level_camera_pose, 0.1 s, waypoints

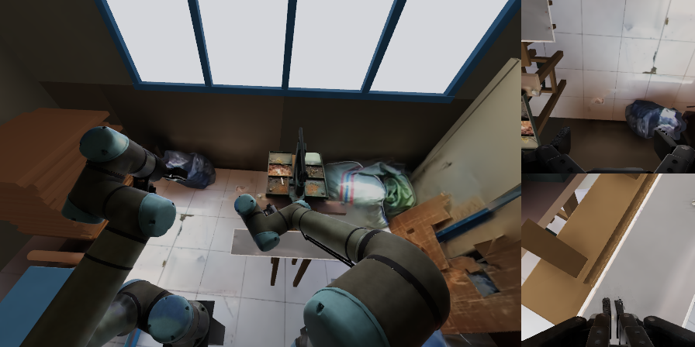R 30 863 421, 28 95 14, 44 0 -90, 6. L -316 526 460, 2 88 47, -100 1 4, 87. Camera 1574, 0 74 68, 100 0 0
R508716355528595514544500410006 L421632365502588547400501504087

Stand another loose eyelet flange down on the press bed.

R513715356532591526564499423000
